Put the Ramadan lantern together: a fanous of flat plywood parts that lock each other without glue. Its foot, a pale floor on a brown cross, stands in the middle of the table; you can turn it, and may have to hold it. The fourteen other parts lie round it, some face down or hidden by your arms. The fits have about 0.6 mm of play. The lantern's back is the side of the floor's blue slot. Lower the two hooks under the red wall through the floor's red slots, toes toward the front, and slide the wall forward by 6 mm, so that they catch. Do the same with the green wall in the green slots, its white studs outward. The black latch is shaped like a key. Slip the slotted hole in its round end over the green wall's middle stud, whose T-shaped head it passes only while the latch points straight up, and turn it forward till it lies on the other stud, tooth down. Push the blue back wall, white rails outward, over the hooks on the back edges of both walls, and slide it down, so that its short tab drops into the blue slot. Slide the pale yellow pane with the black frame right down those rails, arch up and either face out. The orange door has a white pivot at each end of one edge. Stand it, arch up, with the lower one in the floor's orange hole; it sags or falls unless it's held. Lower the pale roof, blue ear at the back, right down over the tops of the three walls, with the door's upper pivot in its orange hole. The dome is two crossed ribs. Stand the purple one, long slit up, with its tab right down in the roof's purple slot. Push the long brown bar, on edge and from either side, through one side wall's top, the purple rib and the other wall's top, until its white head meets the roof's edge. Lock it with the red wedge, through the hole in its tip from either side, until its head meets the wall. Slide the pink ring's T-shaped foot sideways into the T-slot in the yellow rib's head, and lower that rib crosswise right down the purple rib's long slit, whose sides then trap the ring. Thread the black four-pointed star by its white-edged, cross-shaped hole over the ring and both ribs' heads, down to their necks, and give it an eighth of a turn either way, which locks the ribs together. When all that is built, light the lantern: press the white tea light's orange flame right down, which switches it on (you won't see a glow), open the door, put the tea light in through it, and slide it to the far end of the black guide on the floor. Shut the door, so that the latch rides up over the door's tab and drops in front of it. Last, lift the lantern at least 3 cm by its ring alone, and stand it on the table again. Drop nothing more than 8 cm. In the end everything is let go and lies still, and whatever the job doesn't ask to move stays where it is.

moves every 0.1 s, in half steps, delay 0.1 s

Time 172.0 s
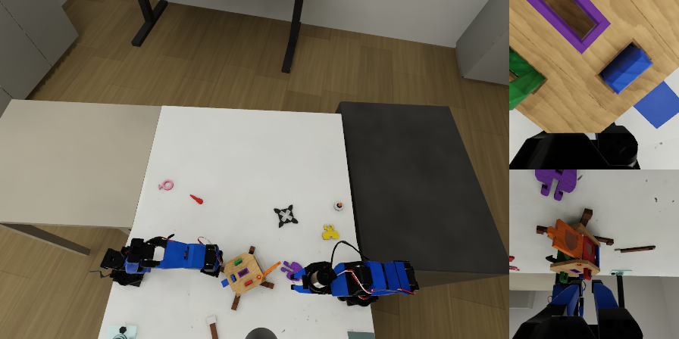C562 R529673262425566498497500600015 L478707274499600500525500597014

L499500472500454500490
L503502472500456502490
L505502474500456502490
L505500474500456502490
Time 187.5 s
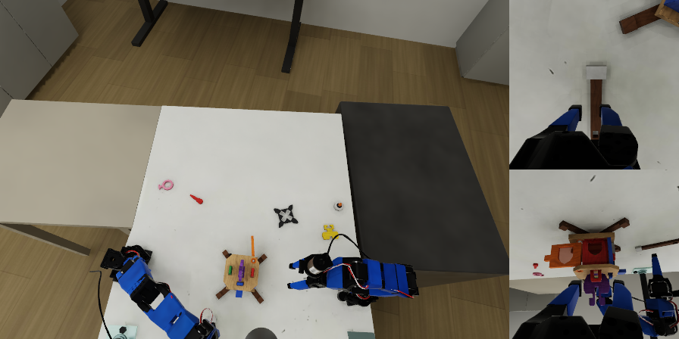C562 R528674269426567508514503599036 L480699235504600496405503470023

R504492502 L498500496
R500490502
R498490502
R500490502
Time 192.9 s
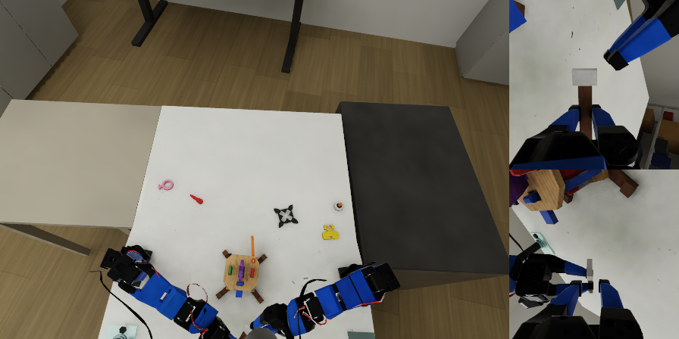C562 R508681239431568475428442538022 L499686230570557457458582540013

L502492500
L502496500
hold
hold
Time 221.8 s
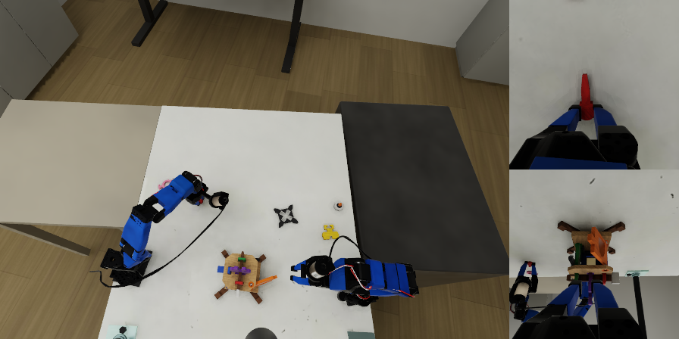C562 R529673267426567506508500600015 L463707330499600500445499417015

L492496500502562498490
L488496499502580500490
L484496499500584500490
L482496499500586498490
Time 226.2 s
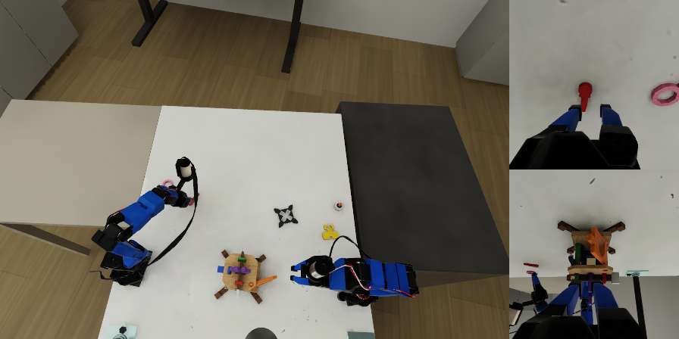C562 R529673267426567506508500600015 L453699329520592534585501448023

L502496500
hold
hold
hold
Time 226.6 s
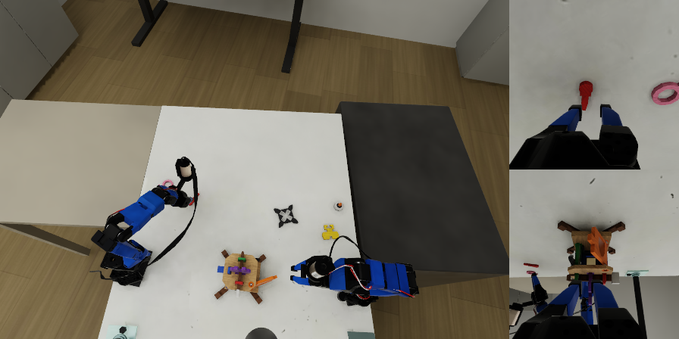C562 R529673267426567506508500600015 L453699329520592534585500448023

hold
L500508496
L500516494496498500500
L502522494496494498500
L504528494498492496500
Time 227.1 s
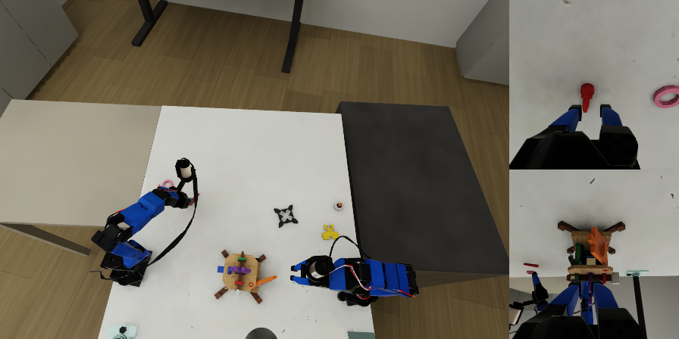C562 R529673267426567506508500600015 L453700329521591535586499449023

L502528492496494498500
L500518494
L500514498
L498518498
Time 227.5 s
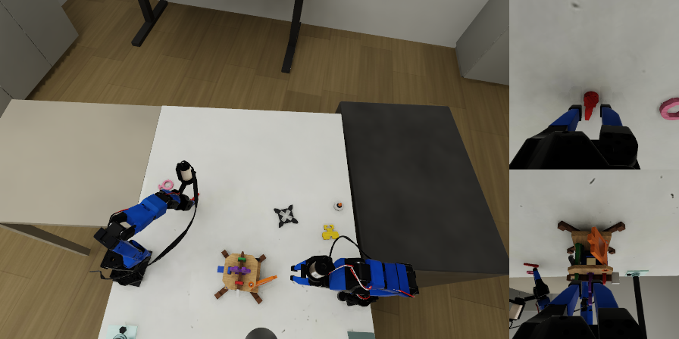C562 R529673267426567506508500600015 L454703328522591535588497452023

L498522496
L498522496
L490514503498498502494
L484506507500498504494
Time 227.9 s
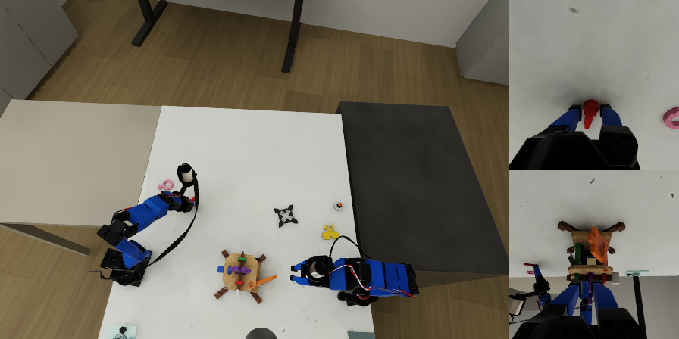C562 R529673267426567506508500600015 L454706328522591535588497452022

L486504505500500502478
L490504503500498502481
L492504500498498502485
L492502502498498502485
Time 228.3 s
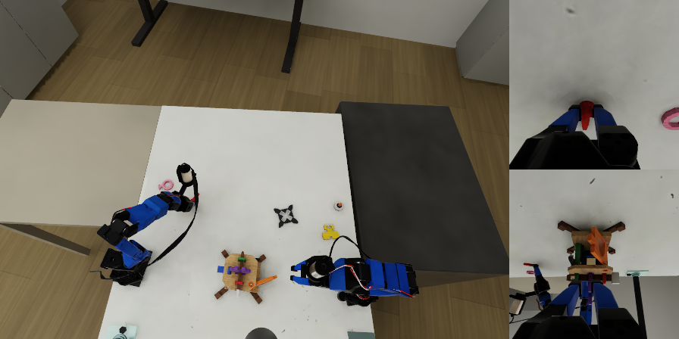C562 R529673267426567506508500600015 L454707328522591535588497452015

L494504502500500502485
L494504502
L494502500
L496502500
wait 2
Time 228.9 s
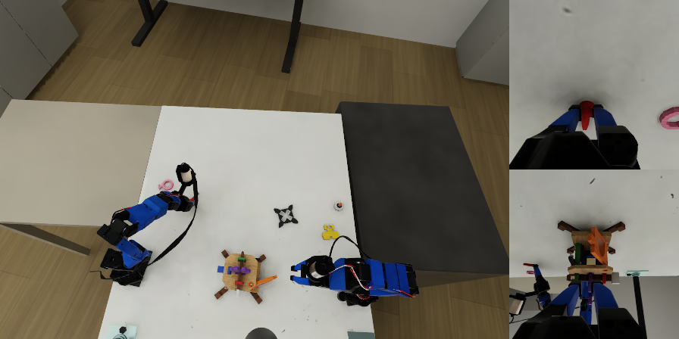C562 R529673267426567506508500600015 L453707329521591535588498452015

hold
L500494502
R500498500 L504484504502500498490
R500498500500500502500 L512466501504504498490
R500496500 L518454493502510498490
L547442481506524496490
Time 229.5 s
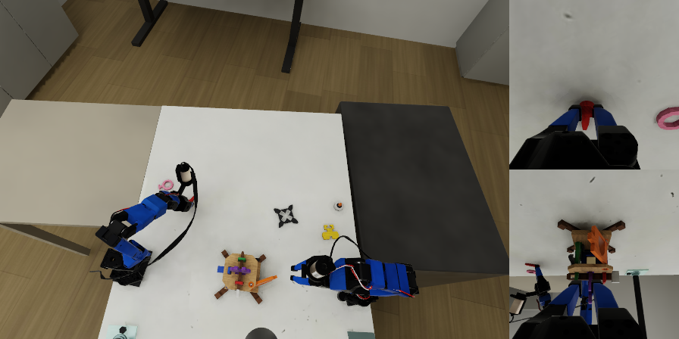C562 R529673267426567506508500600015 L452705328520592533588498453015

L568442464506540498490
L583446442506554498490
L588450427506558498490
L584450413504562498490
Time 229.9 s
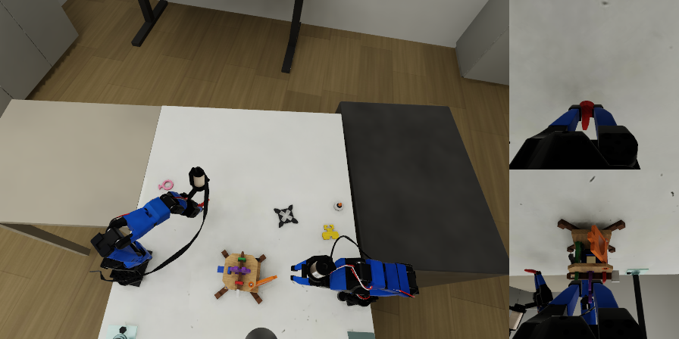C562 R529673267426566506508500600015 L465695319528592527571499430015

L575450408504562496490
L559456411504556496490
L546462415502550498490
L529472440502534498490
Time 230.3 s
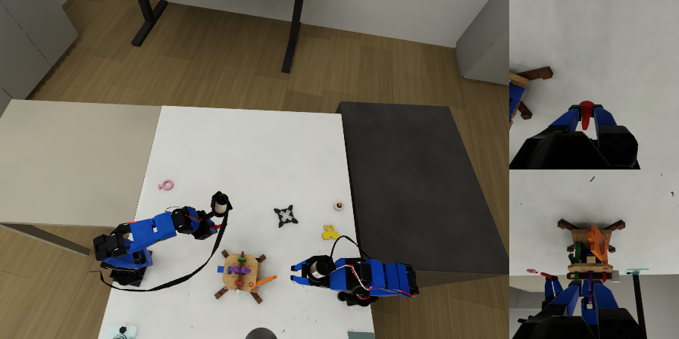C562 R529673267426566506508500600015 L478688301536592515538500407015

L520480461502522496490
L509486480502512498490
L505490488502506496490
L504492492
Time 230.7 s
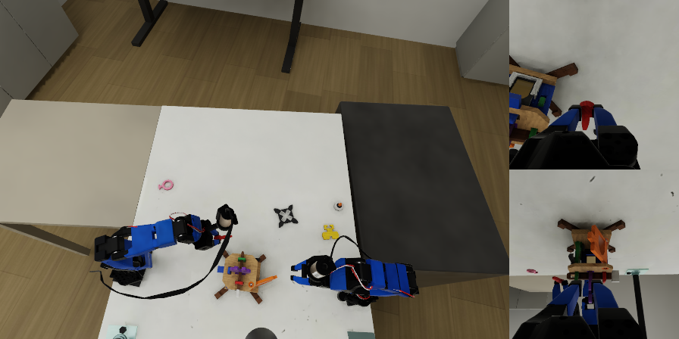C562 R529673267426566506508500600015 L481685295538592511526501403015

L506492494
L504494494
L504494492
L504496494
L502496498
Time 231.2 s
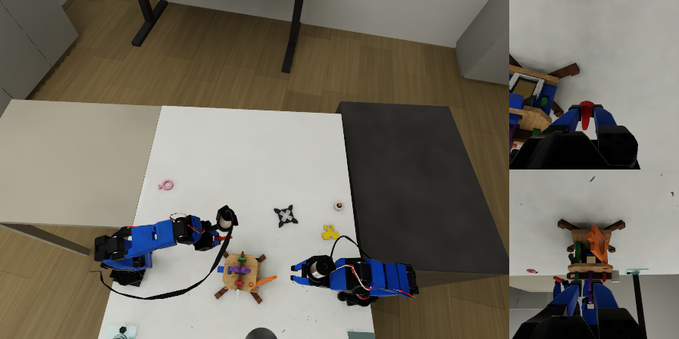C562 R529673267426566506508500600015 L481685294538592510525501403015

hold
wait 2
L502498494500504500490
L503498488500508502490
L512490467500520502490
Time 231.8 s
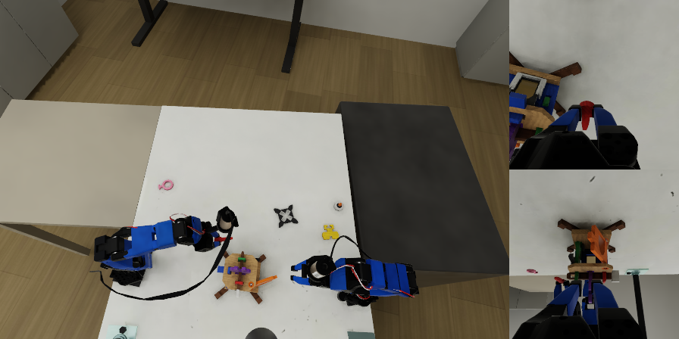C562 R529673267426566506508500600015 L481684293539592510523501403015

L519486449502530502490
L522494457502526500490
L523506473502518500490
L515508487500508500490
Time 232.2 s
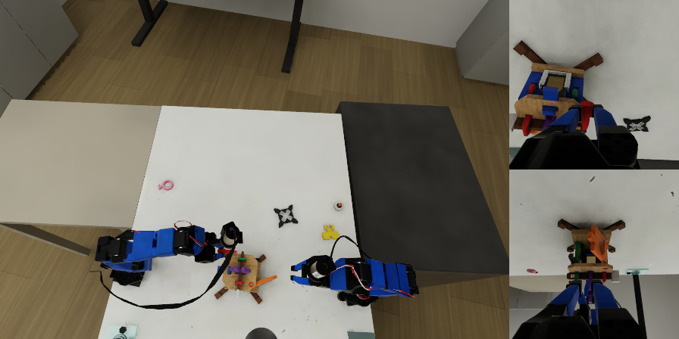C562 R529673267426566506508500600015 L485682285541591504507502400015

L508508496
L504504500
L504504500
L504502500
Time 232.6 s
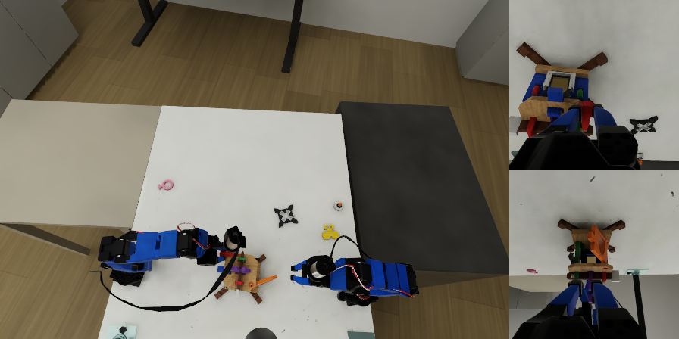C562 R529673267426566506508500600015 L486682284540591503504502400015

hold
hold
hold
hold
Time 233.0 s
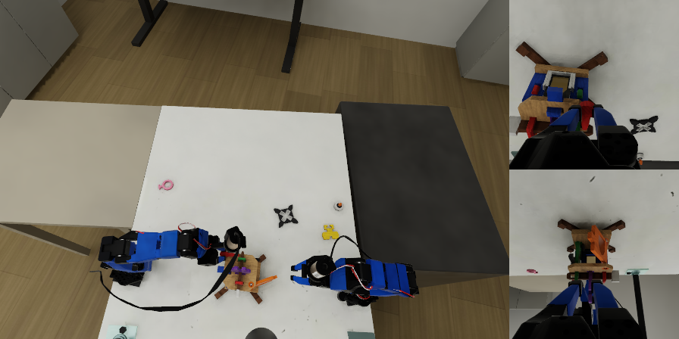C562 R529673267426566506508500600015 L486683284541591503504502400015

hold
L502502500
L506502500
L504502500500500502490
L502502500500500504490
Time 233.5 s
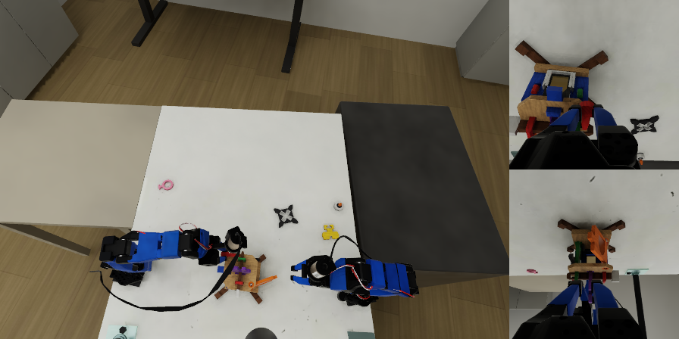C562 R529673267426566506508500600015 L487683284541591503504502400015

L502502500
L504502500500500500490
L504504500
L502504500
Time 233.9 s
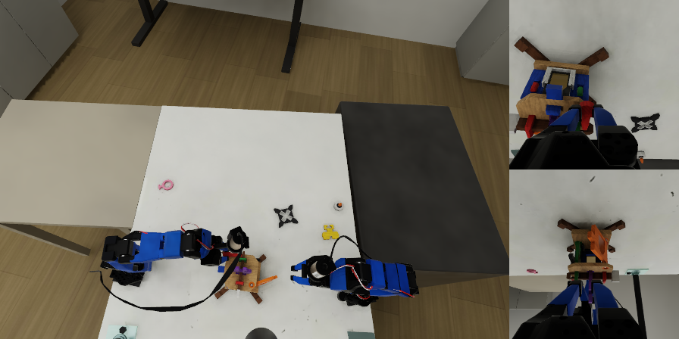C562 R529673267426566506508500600015 L488683284540591503504502400015

L502502500
L502504500
L502504500
L504502500
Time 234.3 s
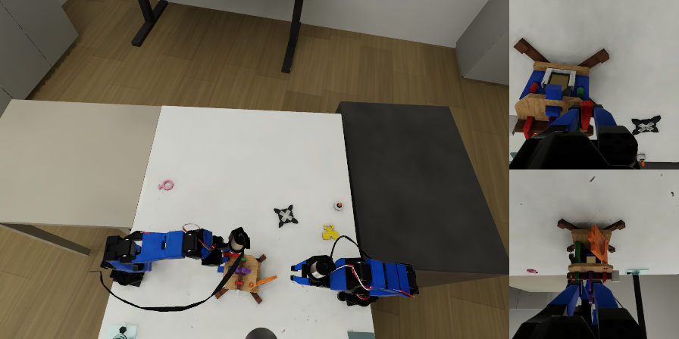C562 R529673267426566506508500600015 L489684284540592503504502400015

L504502498
L502500498498498504490
hold
hold
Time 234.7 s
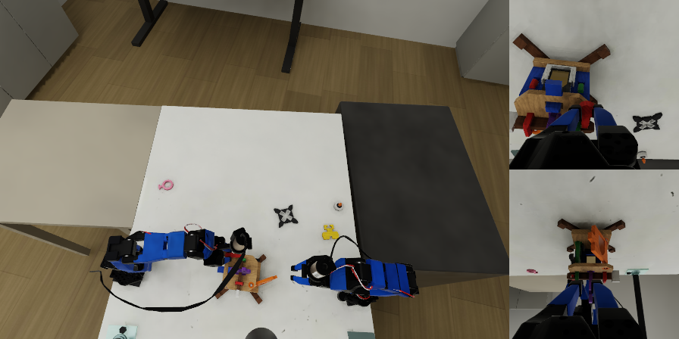C562 R529673267426566506508500600015 L490683284541591503503502400015

L496502500
L496502500
hold
hold
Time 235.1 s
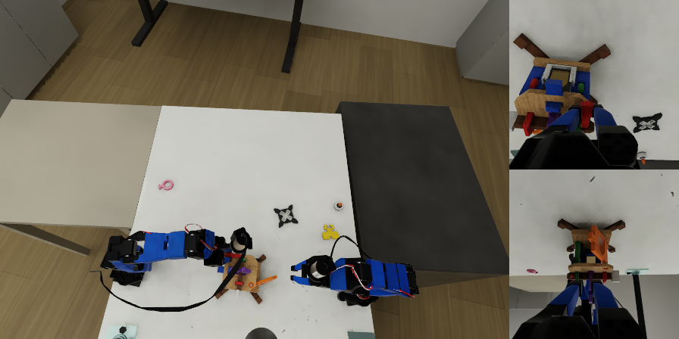C562 R529673267426566506508500600015 L490683284540591503504501400015

hold
hold
L504500500
L510500499
L510500497
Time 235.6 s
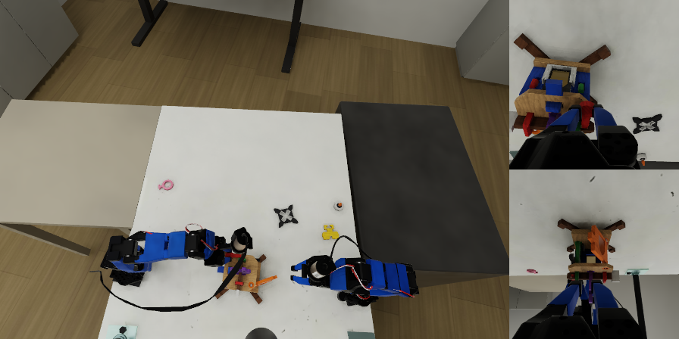C562 R529673267426566506508500600015 L490684284540592503504501400015

L510500497
L510500499
L510500499
L510500497
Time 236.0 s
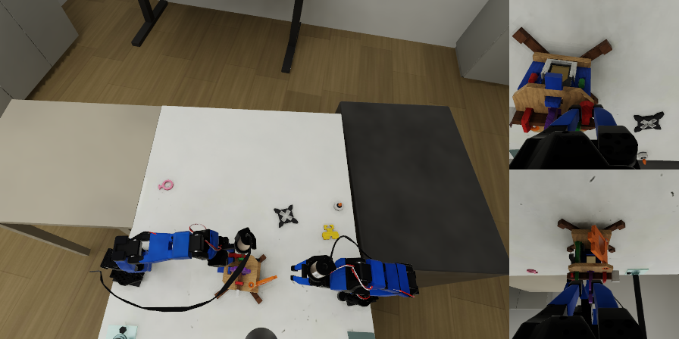C562 R529673267426566506508500600015 L492684283540592503504501400015

L510500497500500498490
L510500497
L510500499
L506500500
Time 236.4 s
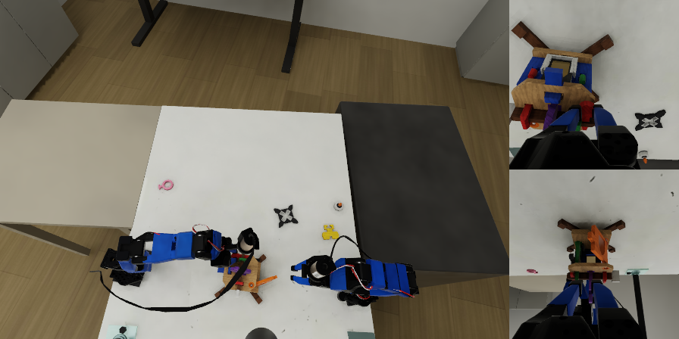C562 R529673267426566506508500600015 L494684283540591502504501400015

hold
hold
hold
L502500498500500500514
L502500498500500500509
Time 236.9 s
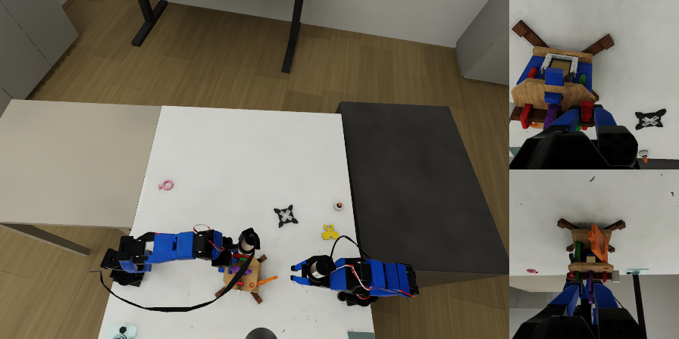C562 R529673267426566506508500600015 L494684283540591502504501400016

R498500500500500502500 L500500498500500500506
L500500498
L500494498
R498500500 L498486498500500496500
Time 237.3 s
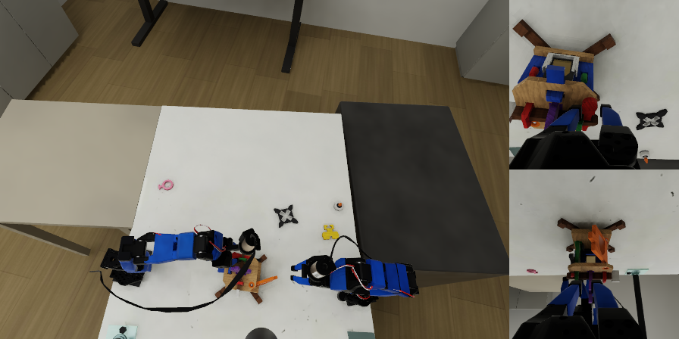C562 R529673267426566506508500600015 L495683283540591502504501400024

L492476506502500498523
L487466513502500500523
L486476541504496504515
L483492565506492508500
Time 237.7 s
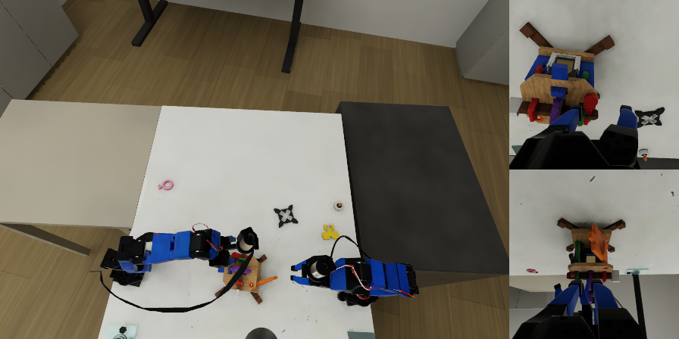C562 R529673267425566506508500600015 L493680284539592503504501400044

L471512592509488516500
L461530604507488522500
L450532609505486522500
L441530605503486522500
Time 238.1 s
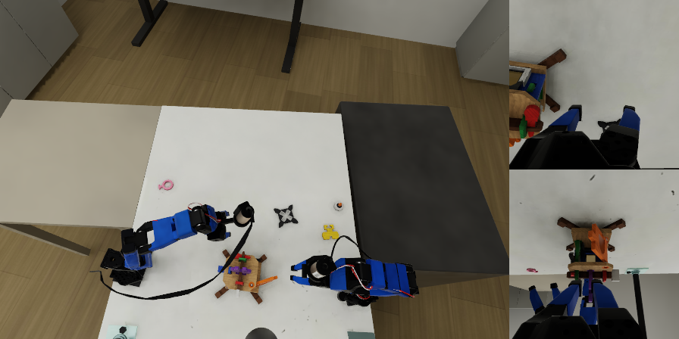C562 R529673267425566506508500600015 L487682302530595511511508401046

L433528600501486520500
L429528594499488518500
L420524586497488516500
L414528579495486514500
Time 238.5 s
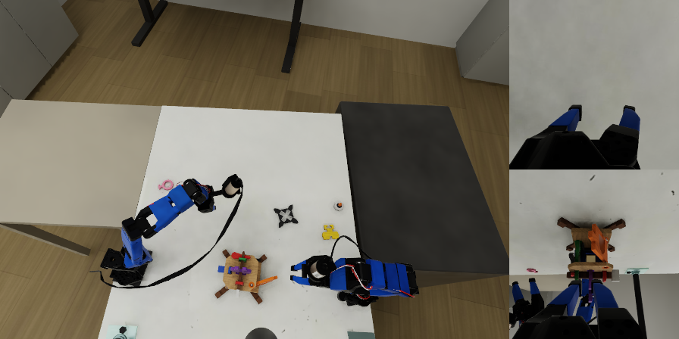C562 R529673267425566506508500600015 L474688322516598514517511402046

L405528569493486514500
L401528561491488513500
L397528552489488511500
L392528544486488509500
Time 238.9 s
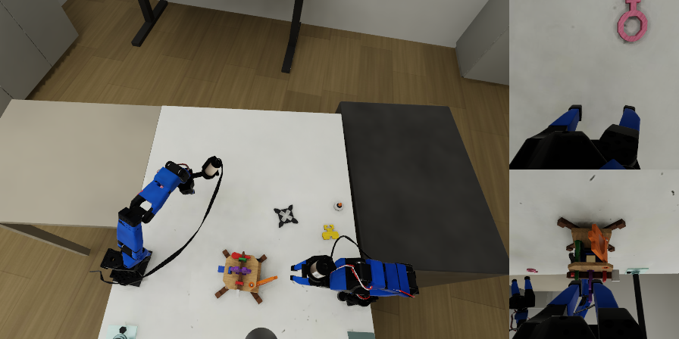C562 R529673267425566506508500600015 L452695337504600508525507403046

L403524529486490507500
L415522519488490505500
L446512511494494502500
L470506504
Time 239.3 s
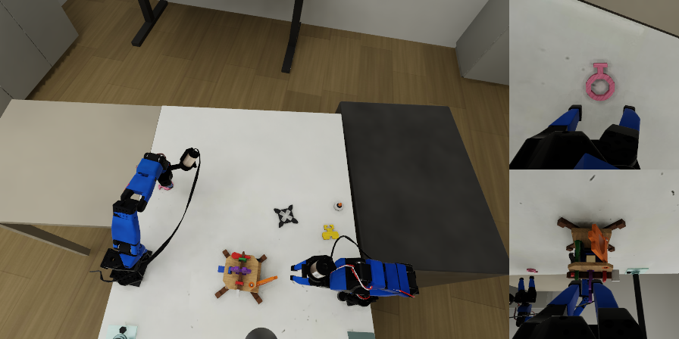C562 R529673267425566506508500600015 L437699342500600501531501405046

L488502501
L492500500
L494500500
L494500500
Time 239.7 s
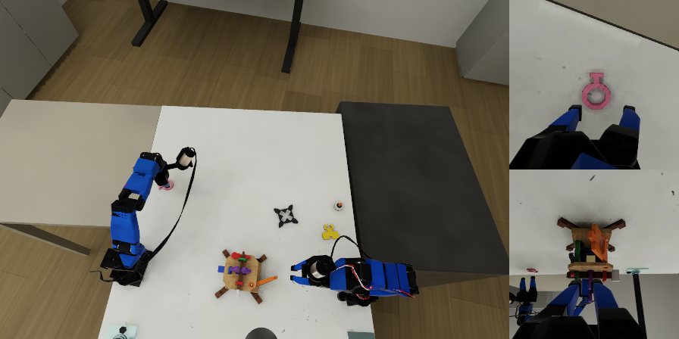C562 R529673267425566506508500600015 L435699342499600500531501405046

L494500500
L494500500
L496500500
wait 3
L500502500
L502504502502500500500
L500516498502498500500
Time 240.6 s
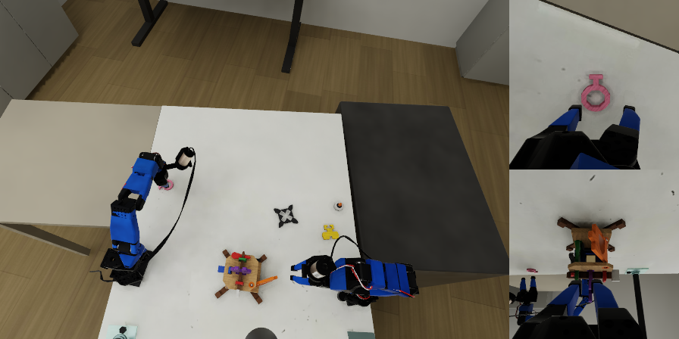C562 R529673267425566506508500600015 L435700342499600500531500405046

L498526496500496500500
L498520496
L500512500
L500514500
